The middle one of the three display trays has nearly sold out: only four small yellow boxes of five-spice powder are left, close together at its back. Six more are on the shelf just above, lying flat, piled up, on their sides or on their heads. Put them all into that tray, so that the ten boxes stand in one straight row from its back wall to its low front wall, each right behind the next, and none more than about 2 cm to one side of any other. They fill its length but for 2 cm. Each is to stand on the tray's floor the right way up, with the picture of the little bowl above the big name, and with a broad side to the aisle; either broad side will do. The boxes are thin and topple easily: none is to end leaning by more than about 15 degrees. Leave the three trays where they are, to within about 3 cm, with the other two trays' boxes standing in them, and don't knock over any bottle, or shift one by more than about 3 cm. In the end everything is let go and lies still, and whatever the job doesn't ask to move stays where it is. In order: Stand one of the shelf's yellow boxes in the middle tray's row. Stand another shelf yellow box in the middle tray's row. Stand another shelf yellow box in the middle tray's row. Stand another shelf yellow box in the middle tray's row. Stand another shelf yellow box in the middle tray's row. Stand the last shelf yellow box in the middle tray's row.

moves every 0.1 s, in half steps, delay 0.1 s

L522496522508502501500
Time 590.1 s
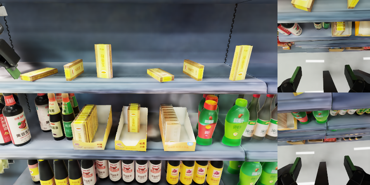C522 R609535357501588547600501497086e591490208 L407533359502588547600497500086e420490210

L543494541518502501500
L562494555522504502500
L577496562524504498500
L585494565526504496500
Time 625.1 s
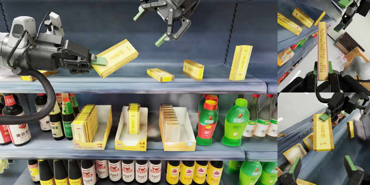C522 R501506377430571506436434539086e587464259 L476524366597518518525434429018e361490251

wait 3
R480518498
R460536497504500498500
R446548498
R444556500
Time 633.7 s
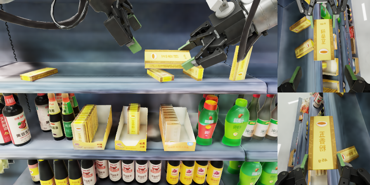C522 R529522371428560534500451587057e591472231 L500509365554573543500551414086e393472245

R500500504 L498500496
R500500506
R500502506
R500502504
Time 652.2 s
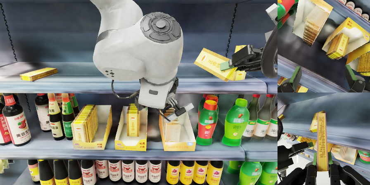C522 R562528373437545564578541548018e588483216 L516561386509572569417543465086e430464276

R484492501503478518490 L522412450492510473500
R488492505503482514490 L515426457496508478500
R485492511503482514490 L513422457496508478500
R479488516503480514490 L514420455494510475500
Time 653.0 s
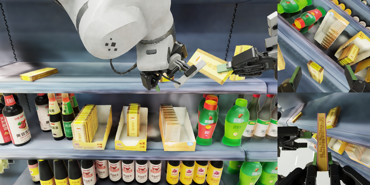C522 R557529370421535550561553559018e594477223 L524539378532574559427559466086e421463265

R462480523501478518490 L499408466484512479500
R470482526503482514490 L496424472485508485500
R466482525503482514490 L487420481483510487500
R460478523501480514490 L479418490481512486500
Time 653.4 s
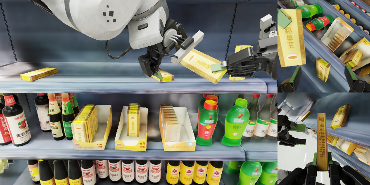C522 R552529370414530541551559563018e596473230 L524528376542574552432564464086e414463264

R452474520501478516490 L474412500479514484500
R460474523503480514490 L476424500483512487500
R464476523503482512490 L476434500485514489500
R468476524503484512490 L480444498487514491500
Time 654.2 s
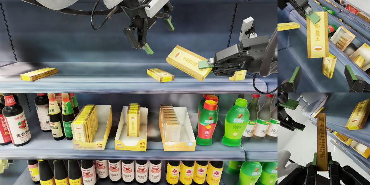C522 R542527371406523524534566567018e599468243 L517511380556575535435566462086e405464267

R485478517505494508490 L490470495494508496500
R485478517505494508490 L492472495494508496500
R487478517505494508490 L492474495494506496500
R485478517505494508490 L492474495494506498500
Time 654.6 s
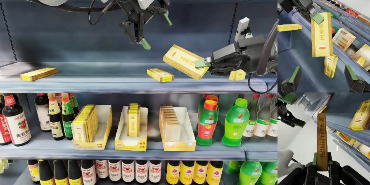C522 R540526370405522521530567568018e599467245 L516508381559575531435566462086e404464268

R489480517506496506490 L492478493496506498500
R491480517508498507490 L497482492
R495482518508498505490 L499488492
R497480516508500505490 L499490490
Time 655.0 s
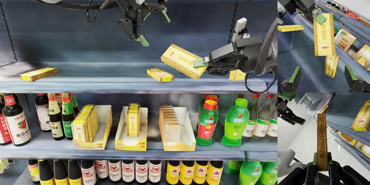C522 R539526371404521519528568568018e599466247 L515506382560575529435567463086e404464269

R497480516508500505490 L499490490
R497480516506500504490 L499492492
R497484514506498504490 L498494494
R497492510 L496496496
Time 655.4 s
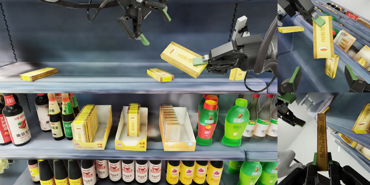C522 R538524372404519520527567569018e599466248 L515506381561575527435566463086e403464269

R500498506 L496498498
hold
hold
hold
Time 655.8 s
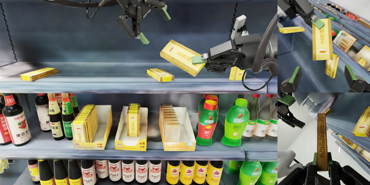C522 R538524373403518519526566570018e599466249 L515505381561574527435567463086e403465269

hold
hold
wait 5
L517522507500498502500
L535540517
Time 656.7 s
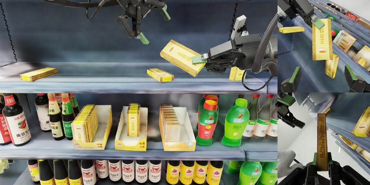C522 R538524373403518519526566570018e599466250 L515505381561575527435566463086e403465269

L548552524500498502500
L554556532
L551550534
L546542534
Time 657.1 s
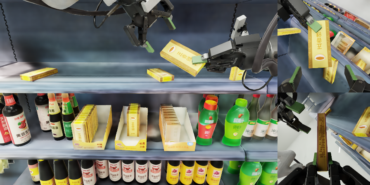C522 R538524373403518519526566570018e599466250 L519512382559576526433564462086e407464272

L538530529
L532520527
L526512524
L522504522
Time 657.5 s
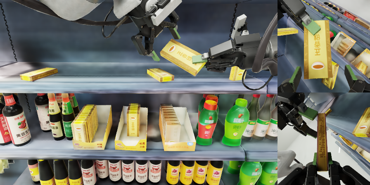C522 R538524373403518519526566571018e599466249 L524518383558577527433564461086e411464275

L519500520
L515496519
L513494519502500494460
L513494519502500494460
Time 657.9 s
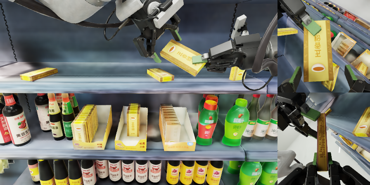C522 R538524373403518519526566570018e599466249 L525519384558577527434564460085e412464275

L513494517502500494460
L511496515502500496470
L507502511502500498480
L503504508500500500486
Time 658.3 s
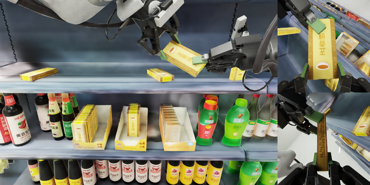C522 R538524373403518519526566570018e599466249 L526518385560575527435565461057e413463276

R496498500 L502504506500500500487
R496498500 L500504504500500500487
R494498500 L498502504
R494496498 L498502504
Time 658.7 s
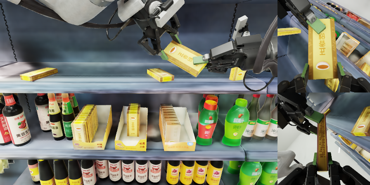C522 R539524373404518520527566570018e599466249 L526518386560575527435566461056e414463276

R494496498 L498502504
R494496498 L498502504
R494496498 L498502504
R494496498 L498502504
R494496498500500500540 L498502504
R494496498500500500540 L498502504
R494498498500500500540
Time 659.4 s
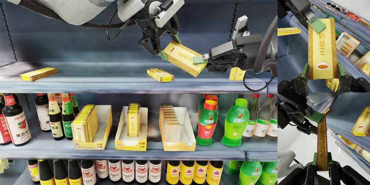C522 R538524373404518519526566570023e599466249 L526518386560575527435566461056e414463276

R500500502498500500533
R506504506498502500524 L502496496
R509508509498504500516 L503494492
R509510509498504498507 L501490492
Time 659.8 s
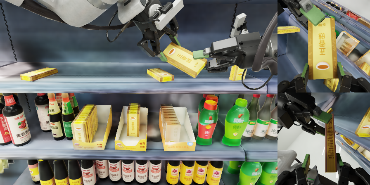C522 R537523372403517518525566571057e599466248 L526520387559576528435565461056e415463277

R509510509 L501490492
R509510509 L501492490
R507510509 L501496490
R506508506 L499498490
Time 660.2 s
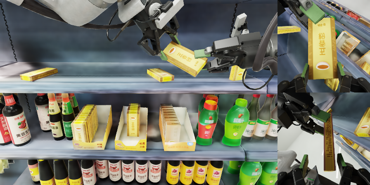C522 R538523372403518519526566570060e599466248 L526519387560575528435566461056e415463277

R502508504 L499498490
R500508502 L497498492
R498506500 L497500492
R508502499 L496502494
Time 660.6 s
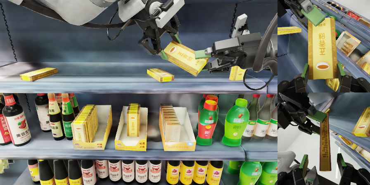C522 R538523373404518520527567570061e599466248 L527518387560575528435566462056e415463277

R518498495 L496506494
R547492490 L494502494
R570486481 L490496493
R568480479 L490494495
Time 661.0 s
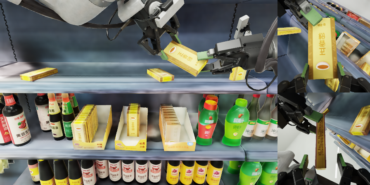C522 R542525373404519521529566569060e599466248 L526518386560575527435566462056e414463276

R572474482504500500500 L487504493509494511490
R571472488508504497500 L483516491519488520490
R571474495511508493525 L477534490528482528490
R572476504513514489525 L475546490534480533490
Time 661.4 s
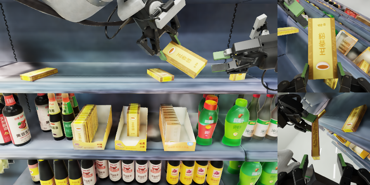C522 R553524373405520524532565569061e599466246 L525519384555577531432563463056e413463275

R569480511517518485523 L468562496537482535490
R569486519519522483514 L464570501539484535490
R564488525524524480505 L457578509541488535490
R562494527524526478500 L453582512539492535490
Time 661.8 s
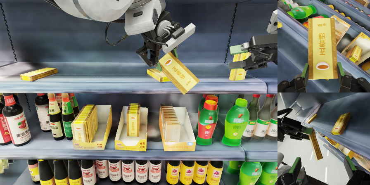C522 R564522377410525536543559569086e597468242 L521528382537579549423555469056e415463270

R560496529524528476500 L451584516537496535490
R558498527524528474500 L452584518534500533490
R539496515520520481500 L469560518524500522490
R537494515521520482500 L471562518520504522490
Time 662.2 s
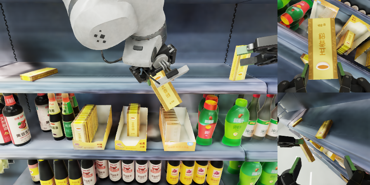C522 R574522383420531551559546566086e596469239 L514541383520574564413544476056e418463267

R540494521521522482500 L470566520522506524490
R533494517519520485500 L477556518519506520490
R537492517519520483500 L475564518516508521490
R543492517520524481500 L472570520516512523490
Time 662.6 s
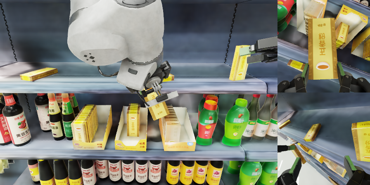C522 R580522387429534562570536562086e594470237 L508549384512570571408534482056e421463267

R535492513517520483500 L476560520515510519490
R537490513518520481500 L472568520515510519490
R543488513520522479500 L468572520514512521490
R537488511518520481500 L473562518513512519490
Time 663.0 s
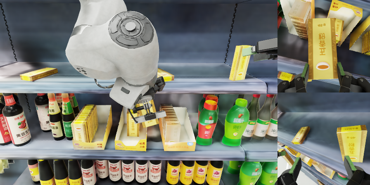C522 R587522391440535572580525555086e592470235 L502558386508565576403524489056e423463270

R539488509516520481500 L469566518512512521490
R539488509516520481500 L466564519514512521490
R540488507514520481500 L469562518514512521490
R526490502511514485500 L481546513509508513490
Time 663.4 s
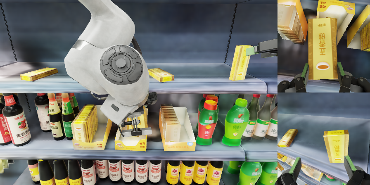C522 R593521394452535580588515546086e590471235 L496568388505560580401513497056e425463274

R520490500509510487500 L487540513507508511490
R518490499509510489500 L487534513507508509490
R518490499509510489500 L485534513509508509490
R516490499509508491500 L487534511508508507490
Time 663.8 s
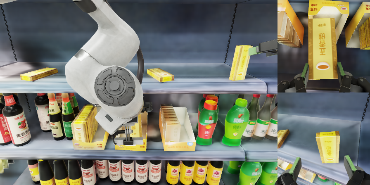C522 R597520396460536584591509540086e589471234 L493573389505557582400506502056e427464277

R512490497509506491500 L489530511506506506490
R512490497507506492500 L491526511504506504490
R510488497507506492500 L491524511504506504490
R510488499507504492500 L491524509504506504490
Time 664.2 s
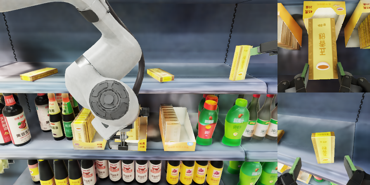C522 R600520396464536586593505536086e588471234 L491576389505555584400502505056e427464279

R510488499507504492500 L491524509504504504490
R508488499507502492500 L493520508
R504488498506502494500 L497516508
R500488498506500496500 L499512508
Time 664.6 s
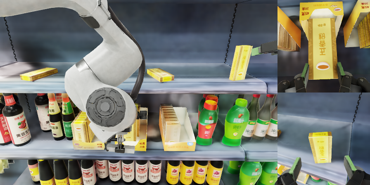C522 R601520396467536587594503534086e588471234 L489578390505553584400500506056e428464280

R500488498506500496500 L502510506
R500488498506500496500 L502510506
R500488498504500496500 L502510506
R498490498 L502508506
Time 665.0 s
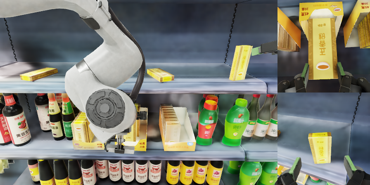C522 R601520397467535588594502534086e588471234 L489579390505553585400500506056e428464280

R498494498 L502506506
R500496498 L504502504
L506500504
L506498504
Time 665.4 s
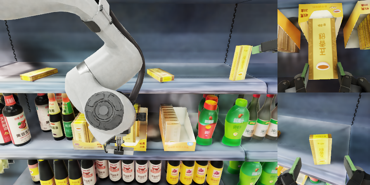C522 R601518396468534588594500534086e587471234 L489580390506553584400500507056e428464281

L504498502
hold
hold
hold
